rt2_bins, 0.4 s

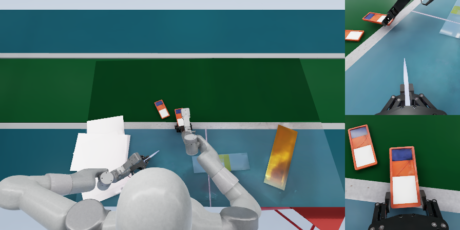R 518 -69 40, 68 14 -72, 20 -98 0, 52. L 313 116 59, 56 -66 -50, -78 -62 -5, 7. Camera 37 -26 1227, 42 1 -91, 3 -100 0

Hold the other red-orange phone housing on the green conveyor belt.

0 159 127 121 128 128 128 213 105 129 114 120 126 165 255
